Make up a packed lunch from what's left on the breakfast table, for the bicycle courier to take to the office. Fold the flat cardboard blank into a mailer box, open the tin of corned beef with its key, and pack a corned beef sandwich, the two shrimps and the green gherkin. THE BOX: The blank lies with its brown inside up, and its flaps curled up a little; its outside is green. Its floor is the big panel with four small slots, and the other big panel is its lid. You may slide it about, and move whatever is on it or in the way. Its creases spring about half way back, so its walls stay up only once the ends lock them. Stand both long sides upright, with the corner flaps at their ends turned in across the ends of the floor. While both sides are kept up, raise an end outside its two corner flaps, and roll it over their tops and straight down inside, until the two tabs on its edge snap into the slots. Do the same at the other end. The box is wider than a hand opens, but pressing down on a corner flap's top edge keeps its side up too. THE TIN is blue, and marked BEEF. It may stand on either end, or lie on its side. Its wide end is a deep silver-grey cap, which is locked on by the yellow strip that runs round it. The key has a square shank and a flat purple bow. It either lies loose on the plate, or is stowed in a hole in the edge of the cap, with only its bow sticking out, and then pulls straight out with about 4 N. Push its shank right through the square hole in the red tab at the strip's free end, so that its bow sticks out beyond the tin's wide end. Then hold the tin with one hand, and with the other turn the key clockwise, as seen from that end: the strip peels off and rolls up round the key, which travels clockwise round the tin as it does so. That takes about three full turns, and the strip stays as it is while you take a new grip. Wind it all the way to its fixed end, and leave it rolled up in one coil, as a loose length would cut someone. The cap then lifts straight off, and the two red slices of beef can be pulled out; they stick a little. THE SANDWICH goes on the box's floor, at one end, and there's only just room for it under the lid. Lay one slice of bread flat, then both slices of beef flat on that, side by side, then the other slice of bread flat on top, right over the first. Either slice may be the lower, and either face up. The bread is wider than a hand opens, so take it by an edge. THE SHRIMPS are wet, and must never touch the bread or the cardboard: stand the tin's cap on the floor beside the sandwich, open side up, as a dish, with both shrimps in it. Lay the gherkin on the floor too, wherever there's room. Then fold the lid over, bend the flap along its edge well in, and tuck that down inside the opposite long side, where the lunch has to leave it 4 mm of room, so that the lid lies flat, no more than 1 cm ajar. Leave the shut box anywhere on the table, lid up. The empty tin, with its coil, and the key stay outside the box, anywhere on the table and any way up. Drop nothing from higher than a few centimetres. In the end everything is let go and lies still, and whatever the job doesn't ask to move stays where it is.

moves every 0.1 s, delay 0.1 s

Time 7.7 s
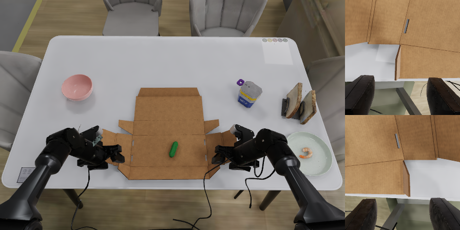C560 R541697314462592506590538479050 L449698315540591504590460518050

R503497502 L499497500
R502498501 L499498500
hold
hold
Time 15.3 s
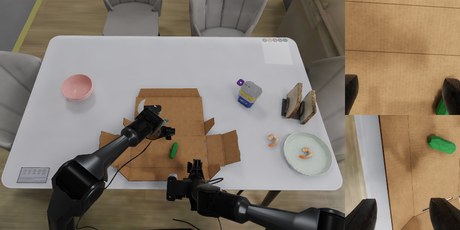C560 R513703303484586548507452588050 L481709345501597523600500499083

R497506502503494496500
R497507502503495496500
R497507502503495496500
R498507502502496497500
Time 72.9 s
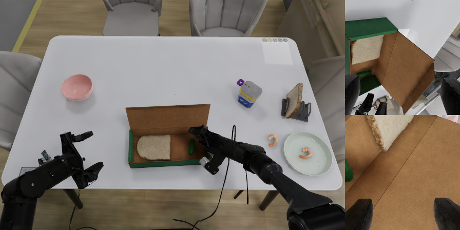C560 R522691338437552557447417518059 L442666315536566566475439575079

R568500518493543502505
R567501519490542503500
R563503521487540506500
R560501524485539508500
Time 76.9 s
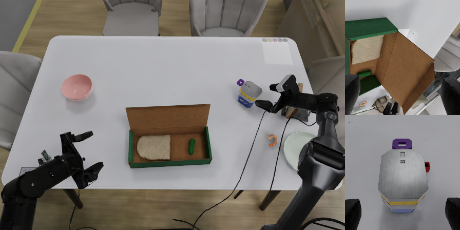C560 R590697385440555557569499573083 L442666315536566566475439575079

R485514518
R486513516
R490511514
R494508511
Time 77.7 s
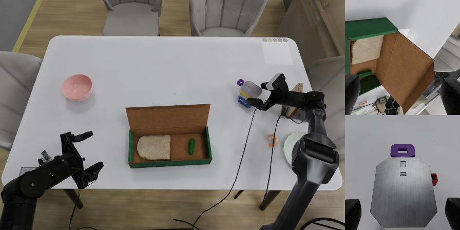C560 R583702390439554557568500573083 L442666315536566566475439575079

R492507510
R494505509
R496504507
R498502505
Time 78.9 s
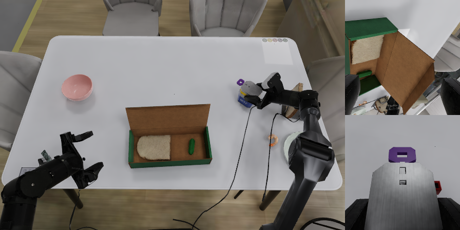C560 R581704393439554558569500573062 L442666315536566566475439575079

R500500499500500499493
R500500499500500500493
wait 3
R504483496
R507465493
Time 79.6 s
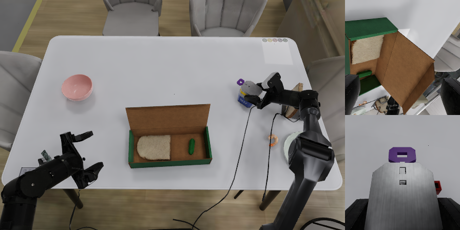C560 R581704393439555558569500572062 L442666315536566566475439575079

R502451485498502502490
R497438479497504503490
R480432468491510507490
R465435459485515510490
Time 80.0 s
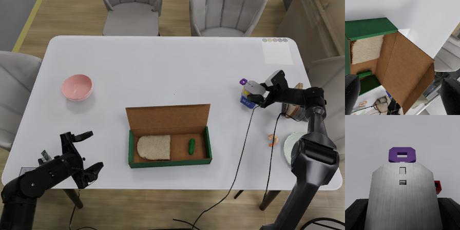C560 R581696388441558556572506569062 L442666315536566566475439575079

R455447451480519512490
R450459448479521512490
R452471445478523512490
R456479444478525511490
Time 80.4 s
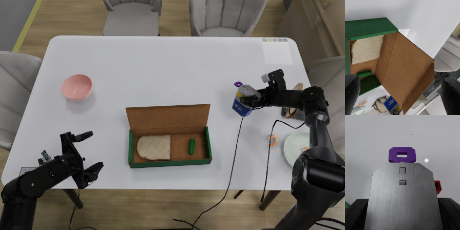C560 R566680370445565552582530549062 L442666315536566566475439575079

R461488444478529511490
R463494445478531511490
R465501448479534512490 L511500502500503500500
R466506451479536513490 L522501504500506500500
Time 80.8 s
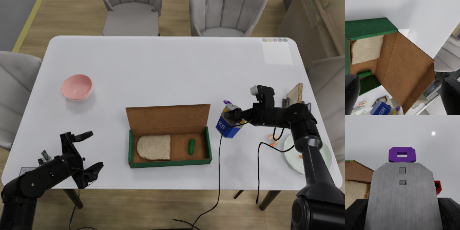C560 R550676346451573547586550512062 L442666315537566566475439575079

R467508461480537514490 L529501506500508500500
R468509471482538515490 L531500506500507500500
R462505487484538517490 L531499505501507500500
R455500499486538519490 L531498503502507500500
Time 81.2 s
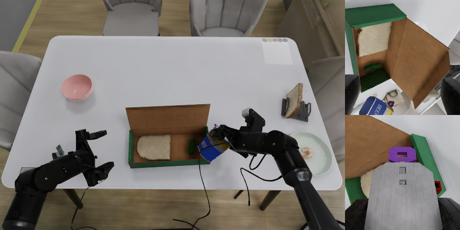C560 R536679327456579542573559465062 L452668317543568560483441579079

R442493512489534521490 L531497502502507500500
R433487520492531522490 L532497501503507500500
R425484525494525521490 L520496501503504500500
R420482528497521521490 L509495502503502500500
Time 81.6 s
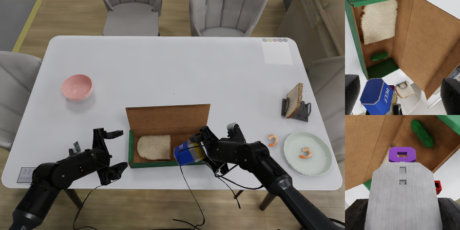C560 R516680321454580539541558429062 L462669317548568555490441580079

R417481527499516520490 L502495502
R415481524501513520490 L500495502503500500500
R441481523506508514490 L500495502
R466481524510504509490 L500495502
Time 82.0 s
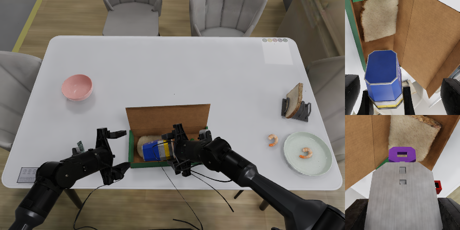C560 R492680321449578536516550415062 L464669317549568555491441581079

R484480525513502506490 L500495501
R488479526514501505490 L500496501
R489479526515500504490 L500497500
R489479526515500504490 L499498500
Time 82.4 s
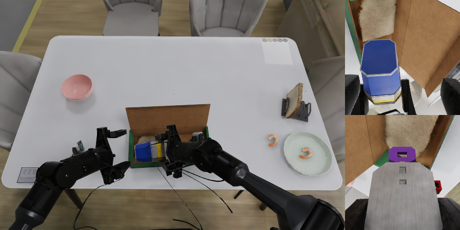C560 R489680321448577536513549414062 L464668317549567556490440580079

R490480523513500504490 L499498500
R492484517510500504490
R495488511507500504490
R497492507505500503490
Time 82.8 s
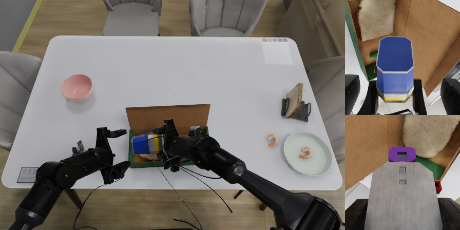C560 R486677325446573542512556418062 L464668317549567556490440580080

R498495504503500502490
R499498502
hold
hold
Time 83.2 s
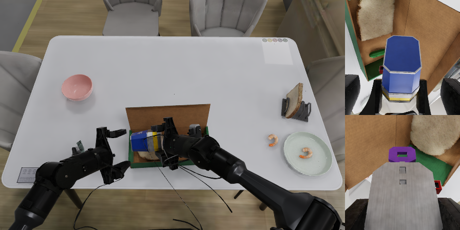C560 R486676327445571544511559420062 L464668317549566556490440579080

hold
hold
L507509508
L513516516
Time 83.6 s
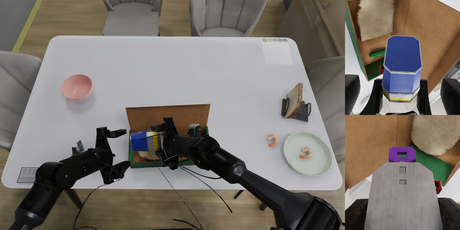C560 R485675327445570545511559420062 L464668318549566557490440579080

L512516515
L512519514
L513520512
L511517508
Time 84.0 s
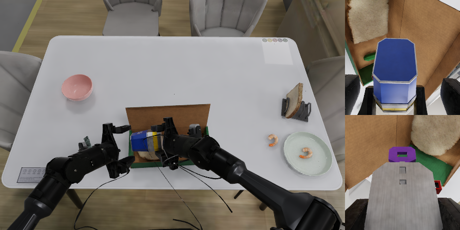C560 R486676327445571544511559420062 L467671323549565558491438578080

L509517507
L509516506
L509516506
L506513503
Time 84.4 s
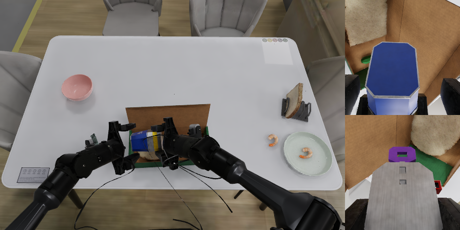C560 R486676327445571544511559420062 L470675326549565558490438578080

L505512502
L505511501
L506512501
L506513502
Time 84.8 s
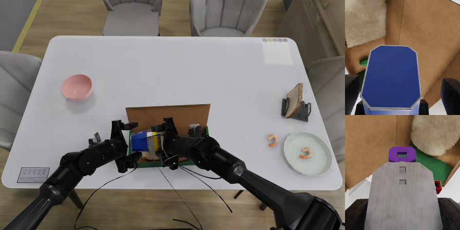C560 R486676327445571544511559420062 L471677328549565558490438578080

L506513502
L505511500
L503508498
L502506497
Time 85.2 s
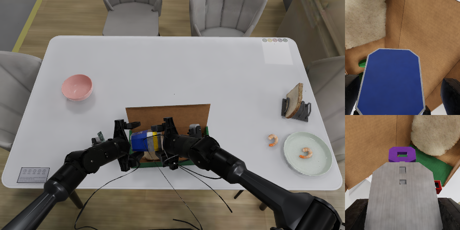C560 R486676327445571544511559420062 L472678329549565558490438578080

L502506497499500501495
L502506497499500501495
L501506497498500500490
L500506497498500500490
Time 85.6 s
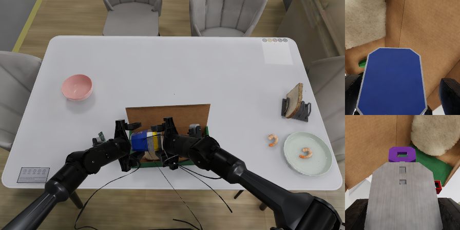C560 R486676327445571544511559420062 L473679329549565558491438578074

L500504498499500500490
L500502499499500500490
L500500499500500500490
L501500500500500500490
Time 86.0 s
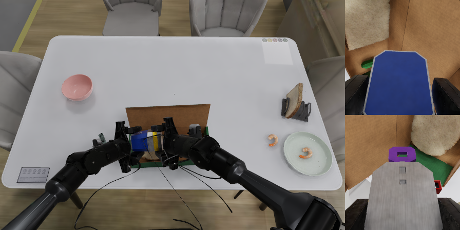C560 R486676327445571544511559420062 L473680329549566557491439579059

L501500500500500500490
L500499500500500500490
L500499500500500500495
L500499500500500500495
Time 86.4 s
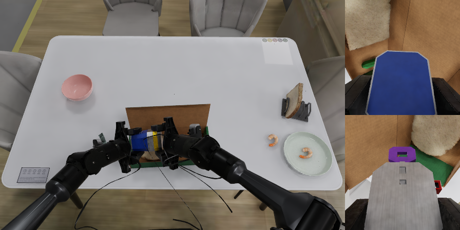C560 R486676327445570545511559420062 L473680328549566557491439579054

L500499500500500500495
L500499500500500500505
hold
hold
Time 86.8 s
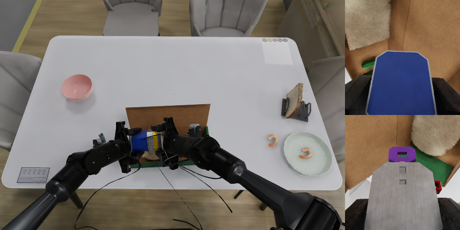C560 R486676327445570545511559420062 L473680328549566557491439579054

R500501499500500499523 L500499501501500500490
R501502499500500499523 L500498501
R508496494499500499514 L500497501
R515492488498499497500 L501493502
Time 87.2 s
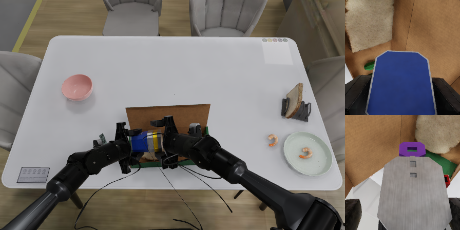C560 R485674327444569546509560421083 L473682328548568556492440580053

R520488484498499497500 L501493502
R523487483498500497500 L501494502
R531488495505502496500 L504488497509511505490
R539493506511504495500 L507481492516521511490
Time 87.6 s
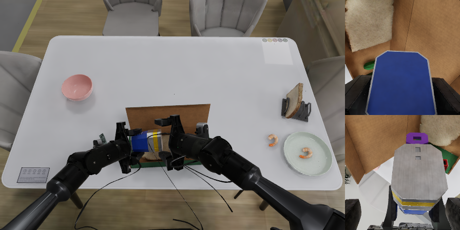C560 R490664324441565548507564423084 L473682328548568556493440579053

R545499514516505493494 L511473487523530516490
R545499517519505492494 L513466484527534517490
R542496515521504492493 L513465484528534516490
R539494513522503491500 L512466484527532515490
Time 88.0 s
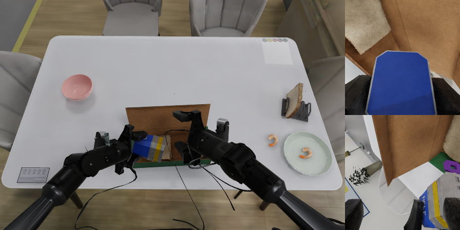C560 R504656328445553564502578438078 L475676324554566552531426560053

R535494510522502490494 L511468484526530514490
R532494508522501490500 L511469484526529513490
R528495504523500489494 L510470484526528512490
R525496502523500488495 L510470483527528511490
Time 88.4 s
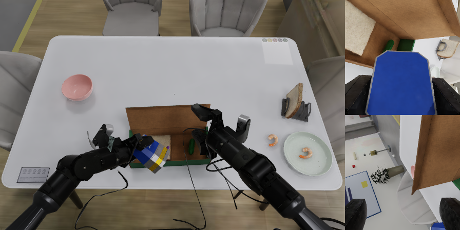C560 R516647330449534579503592462070 L478669318561563548561424521053

R519497498522498488494 L511468480529530511490
R513498495522497487495 L511466478532533512490
R508499492521495487494 L511466478532532512490
R506500491521494487495 L510468478531530510490
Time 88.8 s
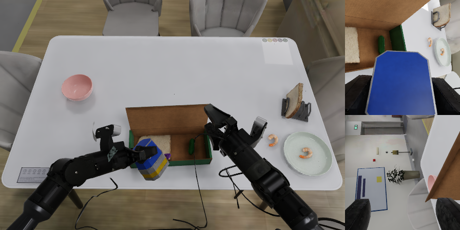C560 R523640327449513585509599491062 L480662312568559544573437473053

R499504487519492487494 L510470479530527508490
R492508484518490486495 L509471478529527508490
R488512482516490486493 L509469476532528508490
R488514483515490486495 L509467474535530508490
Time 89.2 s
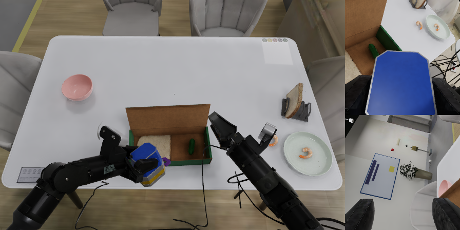C560 R524633321442493581517596521054 L482655305573556539564464431053

R485518481514489486494 L509468474535530507490
R482521480513488486495 L509470474533528506490
R479525479511486486493 L508472475532526505490
R480527480510486487495 L507472475531525504490
